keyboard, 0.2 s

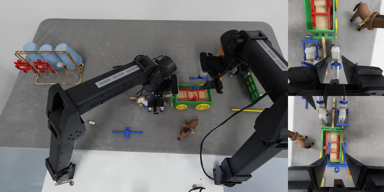R 228 590 341, -35 94 0, 0 0 100, 51. L 45 626 277, 20 98 0, -1 0 -100, 39. Camera 717, -2 90 43, 100 2 0

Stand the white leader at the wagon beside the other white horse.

R> x10 L> r24 s4 i1 q5 l1 x1
